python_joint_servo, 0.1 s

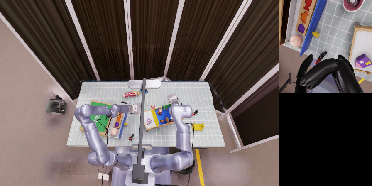R joints 109 -62 -39 -97 -1 23 -27, 477 -257 189, -28 5 -96, 94 24 -26, 20, tips -27 95 105, -49 112 132, -43 80 79, -55 82 65, -70 76 55. L joints -86 -56 -13 -104 -44 2 141, 380 59 202, -24 23 -94, 27 -92 -29, 56, tips 30 85 123, 51 127 140, 44 69 83, 55 73 67, 70 70 57. Camera -106 -2 1348, 51 3 -86, 4 -100 -1
right.servo_j([1.902, -1.077, -0.678, -1.692, -0.022, 0.396, -0.480])
right.gripper.move(0.020)
right.move_thumb(-0.027, 0.095, 0.105)
right.move_index(-0.049, 0.112, 0.132)
right.move_middle(-0.043, 0.080, 0.079)
right.move_ring(-0.055, 0.082, 0.065)
right.move_little(-0.070, 0.076, 0.055)
left.servo_j([-1.496, -0.970, -0.233, -1.810, -0.775, 0.036, 2.464])
left.gripper.move(0.056)
left.move_thumb(0.030, 0.085, 0.123)
left.move_index(0.051, 0.127, 0.140)
left.move_middle(0.044, 0.069, 0.083)
left.move_ring(0.055, 0.073, 0.067)
left.move_little(0.070, 0.070, 0.057)

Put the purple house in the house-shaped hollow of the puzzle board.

right.gripper.move(0.000)
right.move_thumb(-0.027, 0.095, 0.106)
right.move_little(-0.070, 0.077, 0.055)
left.servo_j([-1.529, -1.042, -0.162, -1.699, -0.724, -0.172, 2.499])
left.gripper.move(0.053)
